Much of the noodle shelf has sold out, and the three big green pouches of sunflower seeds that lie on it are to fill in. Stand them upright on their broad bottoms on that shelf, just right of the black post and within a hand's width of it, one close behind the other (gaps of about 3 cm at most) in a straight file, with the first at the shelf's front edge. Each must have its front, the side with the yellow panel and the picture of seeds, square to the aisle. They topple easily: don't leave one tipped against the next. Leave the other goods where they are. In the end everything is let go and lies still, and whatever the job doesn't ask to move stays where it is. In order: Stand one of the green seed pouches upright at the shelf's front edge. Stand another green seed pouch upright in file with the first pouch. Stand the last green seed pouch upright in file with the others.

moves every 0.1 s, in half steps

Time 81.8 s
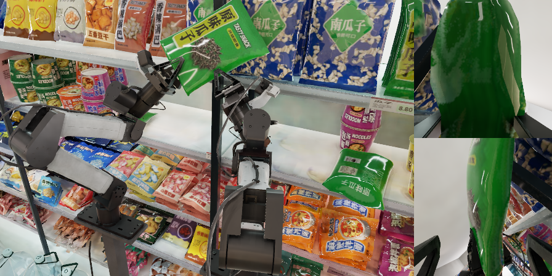C528 R510567451458444571528567569091 L486559467573432512477459412046

hold
hold
hold
R500482526
R503462553497500499500
R504450568495500498500
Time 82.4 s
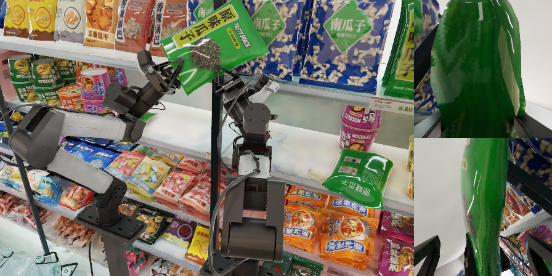C528 R510565456458445572528568568091 L486559467572432512477460411046

R506446563
R504458549497502499500
R502464540497502499500
R500476526
R503488516
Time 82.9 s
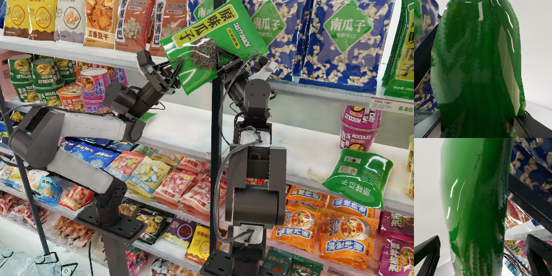C528 R510558466457448574529569566091 L486559467572432512477460411046

R504498509
R505496507
R504494505
R504494505
R505494502
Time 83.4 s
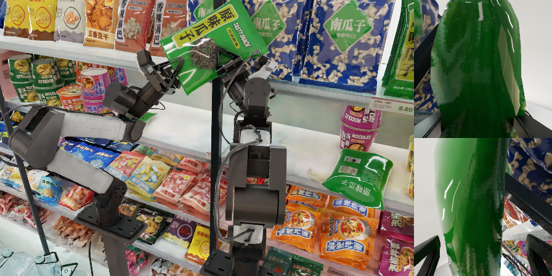C528 R510558466458448574529570565091 L486559467572432512477460411046

R503498503
hold
hold
hold
hold
hold
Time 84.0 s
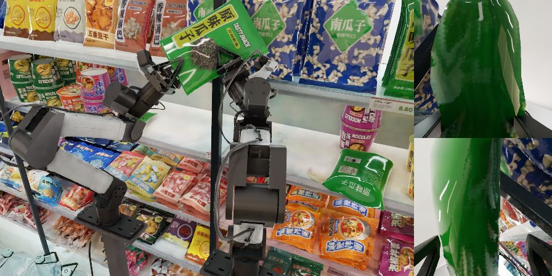C528 R511558467458448575529570565091 L486559467572432512477460411046

R501498497500500500460
R501498497500500500460
R501498497500500500460
R501506502497498499460 L498494496
R499506503497498499460 L498492494
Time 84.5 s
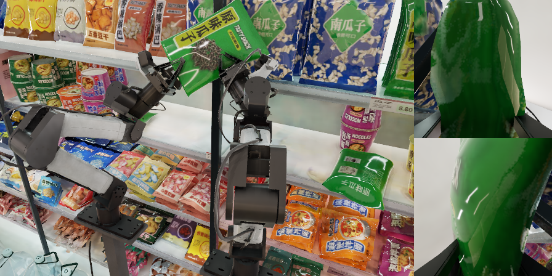C528 R511557466458447574529569566039 L487560467573433513478458412046

R498506501498498501462 L496492495
R498506501498498501463 L496492495
R498506501498498501463 L496492495
R498506501 L496492495
R498506501 L496492495
R499506503 L496492495
R499506503 L498494494
R499506503 L498494496
R499506503 L498494496
R499506503 L498494496
R499506503 L498494496
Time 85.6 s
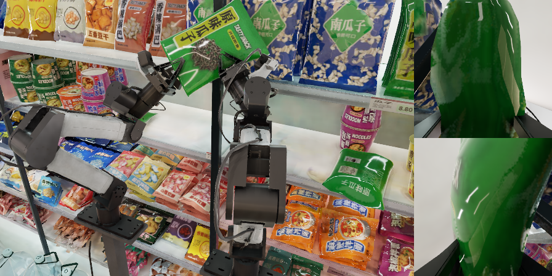C528 R511557466458447573529569566039 L487560467573433513478459412046

R499508503 L498494496
R499506503 L498496496
R502508504 L499496498
R502508504 L497496499
R500508504 L497496499
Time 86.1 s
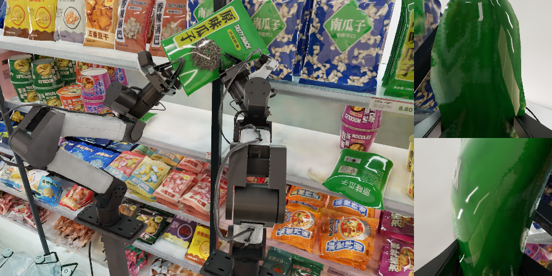C528 R511557466458446573529568567039 L487560467573433512478459411046

R500506504 L497496499
R500506504 L497496499
R502506506 L497496499
R500506504 L497496499
R500506504 L497496499502500499540
R500506504 L497496499502500499540
R502504504 L499498498502500499540
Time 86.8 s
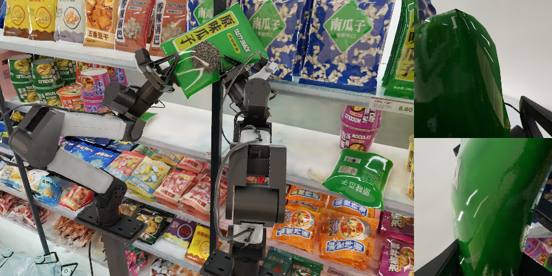C528 R510559467457449575526573564039 L485557466570430511476462411086

R503488497507506495490 L511516504497500508514
R504484494508506494490 L513518505498500510510
R503482492511506495490 L513518510496500511500
R502480490511506495490 L512518508498500510500
R502480490511504495490 L514518507498500510500
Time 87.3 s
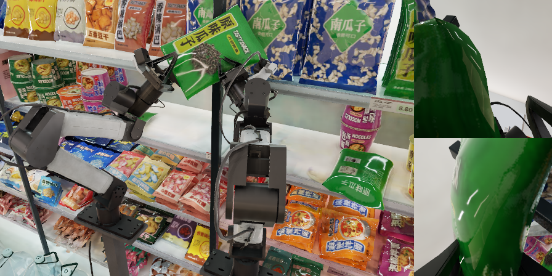C528 R510560468457451576527573563039 L485557466570429511475462411097

R502480490510504498490 L512516508497500508500
R531486480508502499490 L490532513491498508500
R556490469509502500490 L467548519486496508500
R580496459510502502490 L446562526480494509500
R558494462509500505490 L461554521481498506500
